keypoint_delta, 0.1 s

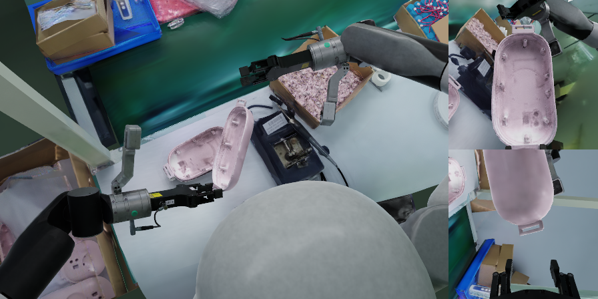R 50 828 356, -96 9 -25, -7 -99 -8, 54. L -28 891 122, 91 34 21, 40 -83 -38, 40. Camera 1084, 0 97 23, 100 0 0

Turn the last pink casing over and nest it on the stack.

R500499500498494500500503501 L482490510466582499494509474
